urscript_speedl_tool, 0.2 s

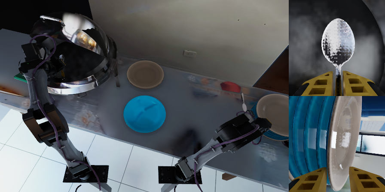R 657 840 400, 86 28 44, 24 -96 13, 25. L -414 656 629, 8 66 74, 79 -50 36, 8. Camera 941, 2 83 56, 100 -2 0

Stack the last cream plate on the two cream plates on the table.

speedl(in_tool([0.000, 0.000, 0.000, 0.00, 0.00, 0.00]), a=5) # right
rq_move(190) # right
speedl(in_tool([-0.039, 0.033, -0.161, -0.13, -0.05, 0.73]), a=5) # left
rq_move(255) # left
